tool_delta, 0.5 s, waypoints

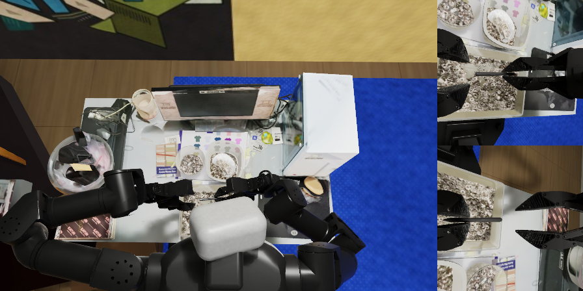R -6 1193 194, -68 73 -7, -11 0 99, 7. L -97 1159 186, 52 85 6, 11 0 -99, 33. Camera 1381, 0 95 32, 100 0 0

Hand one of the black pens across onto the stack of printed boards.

R498499499501499500493 L516502542500500500499
